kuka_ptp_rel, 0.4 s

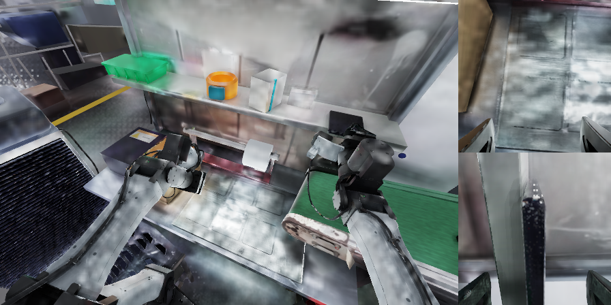R joints 19 108 99 10 9 -90, 569 -56 397, 98 18 0, 0 0 100, 69. L joints 18 66 66 -56 1 2, 281 318 228, 53 15 -83, 28 -96 0, 63. Camera 26 11 731, 61 39 -69, 55 -84 1

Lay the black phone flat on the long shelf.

R: PTP_REL {A1 0.04, A2 0.04, A3 -0.21, A4 0.16, A5 -0.18, A6 0.00}
R: GRIP(9.0)
L: GRIP(62.0)
